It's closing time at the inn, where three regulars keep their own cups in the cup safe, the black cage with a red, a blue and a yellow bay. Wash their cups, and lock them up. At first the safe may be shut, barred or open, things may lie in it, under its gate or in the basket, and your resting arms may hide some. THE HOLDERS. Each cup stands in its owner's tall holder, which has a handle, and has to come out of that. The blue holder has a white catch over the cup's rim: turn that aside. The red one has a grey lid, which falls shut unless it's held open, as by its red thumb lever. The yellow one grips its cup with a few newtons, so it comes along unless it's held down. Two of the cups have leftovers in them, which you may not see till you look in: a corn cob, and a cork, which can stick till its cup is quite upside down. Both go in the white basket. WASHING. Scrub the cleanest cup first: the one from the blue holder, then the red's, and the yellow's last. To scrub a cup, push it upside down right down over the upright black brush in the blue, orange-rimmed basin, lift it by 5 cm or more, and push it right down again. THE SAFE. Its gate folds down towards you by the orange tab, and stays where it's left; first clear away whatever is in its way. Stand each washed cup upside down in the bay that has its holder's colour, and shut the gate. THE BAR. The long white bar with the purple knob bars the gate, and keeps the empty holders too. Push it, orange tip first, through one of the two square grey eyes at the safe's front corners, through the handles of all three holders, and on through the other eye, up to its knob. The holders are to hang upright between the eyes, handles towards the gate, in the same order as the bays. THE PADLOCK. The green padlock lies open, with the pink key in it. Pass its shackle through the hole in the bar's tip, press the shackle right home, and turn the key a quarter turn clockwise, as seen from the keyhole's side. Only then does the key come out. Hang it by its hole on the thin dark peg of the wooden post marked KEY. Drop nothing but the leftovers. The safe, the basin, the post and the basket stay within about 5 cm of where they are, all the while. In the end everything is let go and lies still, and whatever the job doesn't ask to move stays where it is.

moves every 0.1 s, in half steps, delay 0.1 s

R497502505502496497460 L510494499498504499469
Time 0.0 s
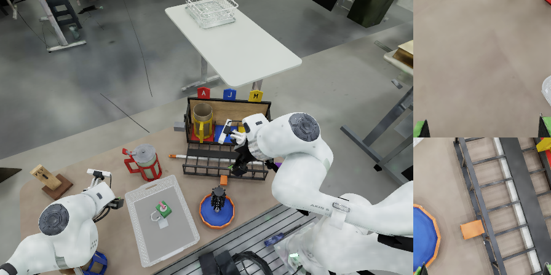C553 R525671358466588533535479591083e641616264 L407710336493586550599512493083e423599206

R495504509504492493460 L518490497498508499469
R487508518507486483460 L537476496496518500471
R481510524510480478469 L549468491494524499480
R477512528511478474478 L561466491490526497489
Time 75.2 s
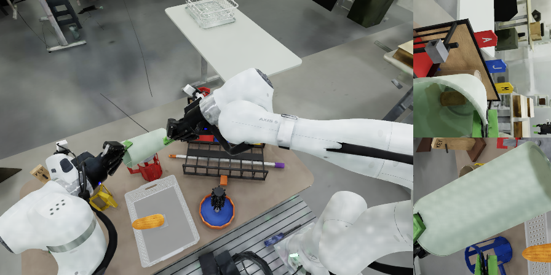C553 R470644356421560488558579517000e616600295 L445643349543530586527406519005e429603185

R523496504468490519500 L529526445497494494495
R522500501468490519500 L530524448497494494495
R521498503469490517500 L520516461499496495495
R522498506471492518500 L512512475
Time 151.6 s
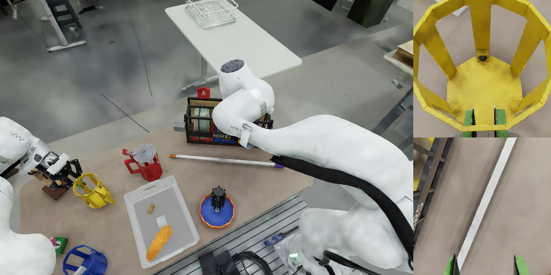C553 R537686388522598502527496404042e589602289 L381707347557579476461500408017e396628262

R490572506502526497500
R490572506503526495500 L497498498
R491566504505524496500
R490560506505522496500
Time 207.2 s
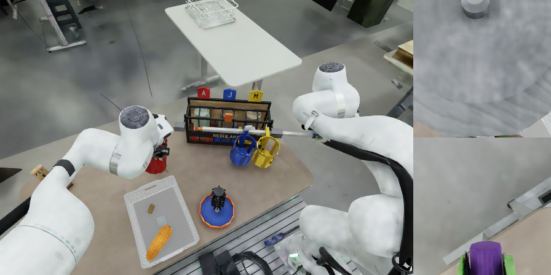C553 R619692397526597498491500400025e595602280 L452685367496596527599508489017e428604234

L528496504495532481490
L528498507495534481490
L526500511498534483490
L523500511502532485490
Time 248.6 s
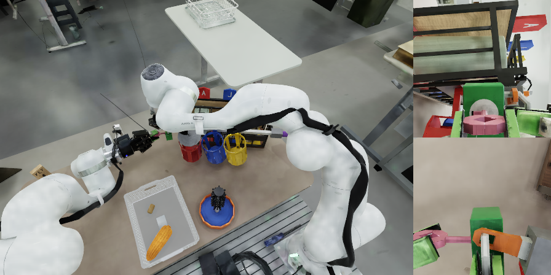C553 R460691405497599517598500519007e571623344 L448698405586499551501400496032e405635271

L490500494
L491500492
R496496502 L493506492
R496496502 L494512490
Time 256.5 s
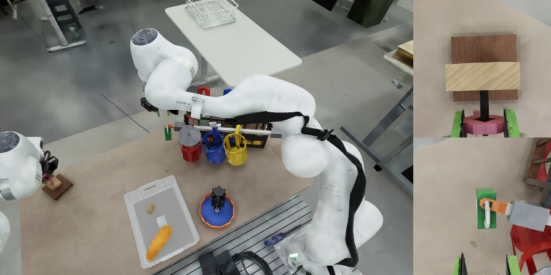C553 R460663403497598517598500519030e566624340 L346702353472594517554501584032e411607238

L489508507
L489506507
L493504508
L494506506
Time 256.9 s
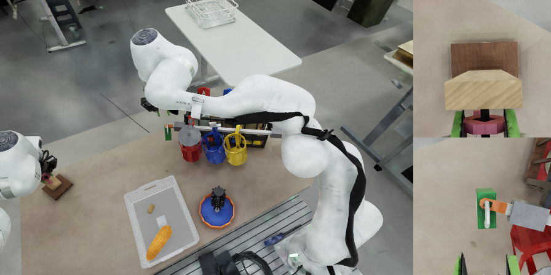C553 R460663403497598517598500519030e566624340 L343703354472594517554501584032e411608240

L498504503
L498504503
hold
hold
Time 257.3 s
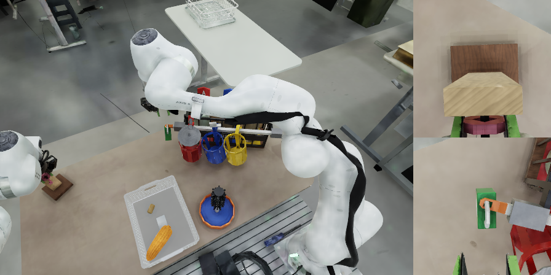C553 R460663403497598517598500519030e566624340 L343704355472594517554501584032e410608241

hold
L499500502501500498520
L499500502501500498520
L500500500500500500520
L502502501500500500514
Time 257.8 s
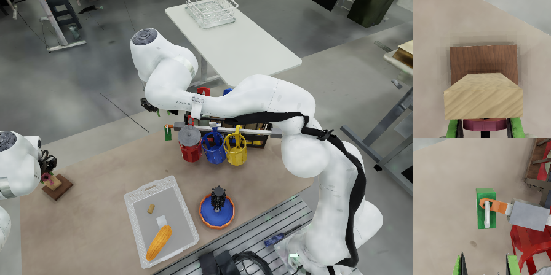C553 R460663403497598517598500519030e566624340 L343704355473595517554500584046e410608240

L506486497500500500506
L508470493
L514434487
L517412487
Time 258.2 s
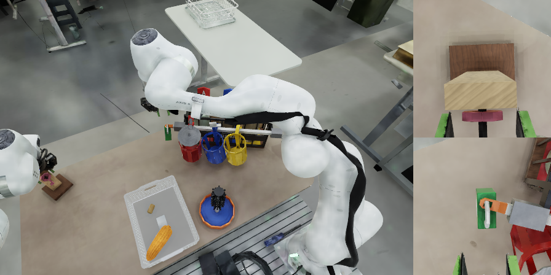C553 R460663403497598517598500519030e566624340 L344699355473595518554499584052e411607239

L513406489
L507418492
L502452497
L504474498
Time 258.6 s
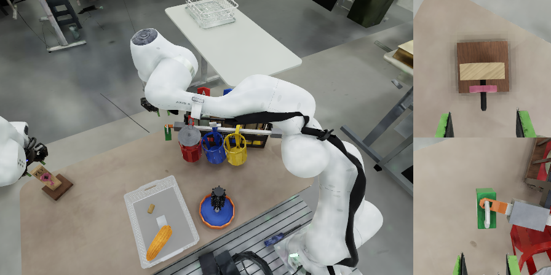C553 R460663403497598517598500519030e566624340 L346680353473594518554500584052e413604233

L504494498
L501496498
L500498496
hold
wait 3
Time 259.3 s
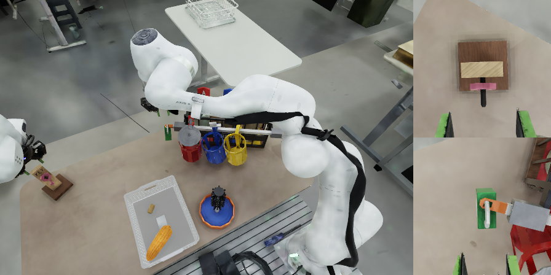C553 R460663403497598517598500519030e566624340 L346680353473595518554500584052e413604232

hold
hold
hold
hold
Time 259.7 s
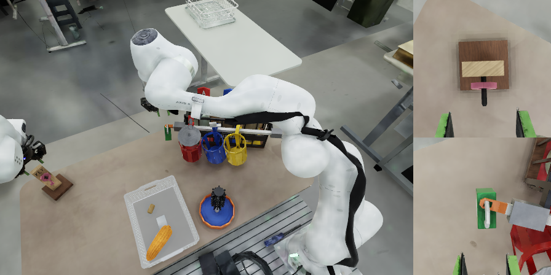C553 R460663403497598517598500519030e566624340 L346680353473595517554500584052e413604232

hold
hold
hold
hold
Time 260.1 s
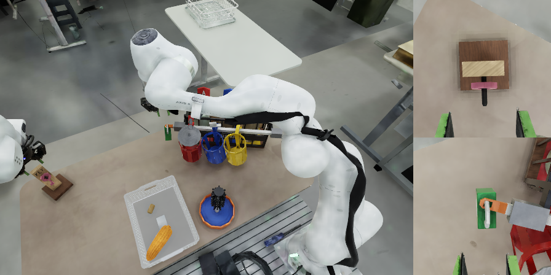C553 R460663403497598517598500519030e566624340 L346680353473595517554500584052e413604232

hold
hold
hold
hold
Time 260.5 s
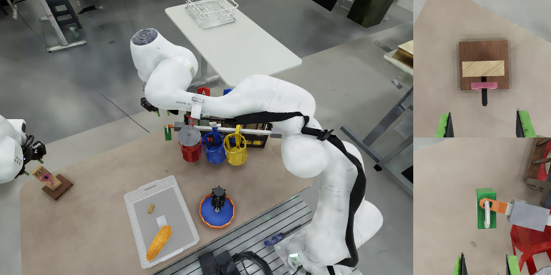C553 R460663403497598517598500519030e566624340 L346680353473595517554500584052e413604232

done
